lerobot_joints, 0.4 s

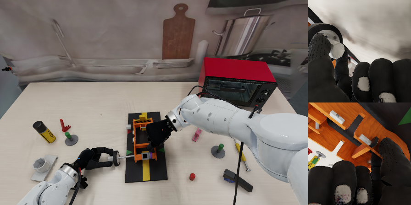R joints -23 -74 -15 -43 -96 -33 -67, 431 -5 58, -22 -2 -97, 10 -100 0, 1, tips 8 -150 185, 10 -158 177, -4 -127 90, 6 -125 86, 10 -127 69. L joints 101 -61 -78 -80 35 -23 5, 394 179 31, 1 -91 -42, 98 9 -19, 18, tips -19 145 188, -17 166 179, -11 134 94, -1 132 79, 10 126 67. Camera 93 -15 699, 68 1 -73, 0 -100 -2
{"right_j1.pos": -23.2, "right_j2.pos": -74.1, "right_j3.pos": -15.4, "right_j4.pos": -43.1, "right_j5.pos": -95.7, "right_j6.pos": -33.5, "right_j7.pos": -66.8, "right_grip.pos": 1, "right_thumb_x.pos": 7.9, "right_thumb_y.pos": -149.9, "right_thumb_z.pos": 184.5, "right_index_x.pos": 9.7, "right_index_y.pos": -157.6, "right_index_z.pos": 177.3, "right_middle_x.pos": -3.8, "right_middle_y.pos": -127.0, "right_middle_z.pos": 90.2, "right_ring_x.pos": 6.4, "right_ring_y.pos": -125.2, "right_ring_z.pos": 85.7, "right_little_x.pos": 10.3, "right_little_y.pos": -126.7, "right_little_z.pos": 69.3, "left_j1.pos": 101.0, "left_j2.pos": -61.4, "left_j3.pos": -77.9, "left_j4.pos": -80.2, "left_j5.pos": 34.9, "left_j6.pos": -23.1, "left_j7.pos": 5.2, "left_grip.pos": 20, "left_thumb_x.pos": -19.3, "left_thumb_y.pos": 144.6, "left_thumb_z.pos": 187.9, "left_index_x.pos": -17.3, "left_index_y.pos": 165.7, "left_index_z.pos": 179.1, "left_middle_x.pos": -11.0, "left_middle_y.pos": 133.8, "left_middle_z.pos": 94.4, "left_ring_x.pos": -1.4, "left_ring_y.pos": 131.8, "left_ring_z.pos": 79.4, "left_little_x.pos": 9.8, "left_little_y.pos": 125.8, "left_little_z.pos": 67.1}

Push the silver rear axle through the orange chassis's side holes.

{"right_j1.pos": -22.7, "right_j2.pos": -77.3, "right_j3.pos": -16.3, "right_j4.pos": -37.3, "right_j5.pos": -96.0, "right_j6.pos": -37.0, "right_j7.pos": -71.7, "right_grip.pos": 0, "right_thumb_x.pos": 7.8, "right_thumb_y.pos": -150.0, "right_thumb_z.pos": 184.5, "right_index_x.pos": 9.7, "right_index_y.pos": -157.7, "right_index_z.pos": 177.4, "right_middle_x.pos": -3.8, "right_middle_y.pos": -127.0, "right_middle_z.pos": 90.2, "right_ring_x.pos": 6.4, "right_ring_y.pos": -125.2, "right_ring_z.pos": 85.7, "right_little_x.pos": 10.3, "right_little_y.pos": -126.7, "right_little_z.pos": 69.4, "left_j1.pos": 102.5, "left_j2.pos": -58.7, "left_j3.pos": -79.0, "left_j4.pos": -89.2, "left_j5.pos": 33.5, "left_j6.pos": -14.5, "left_j7.pos": -3.2, "left_grip.pos": 0, "left_thumb_x.pos": -19.4, "left_thumb_y.pos": 144.5, "left_thumb_z.pos": 187.9, "left_index_x.pos": -17.4, "left_index_y.pos": 165.8, "left_index_z.pos": 179.2, "left_middle_x.pos": -10.9, "left_middle_y.pos": 133.8, "left_middle_z.pos": 94.4, "left_ring_x.pos": -1.5, "left_ring_y.pos": 131.8, "left_ring_z.pos": 79.4, "left_little_x.pos": 9.8, "left_little_y.pos": 125.8, "left_little_z.pos": 67.1}
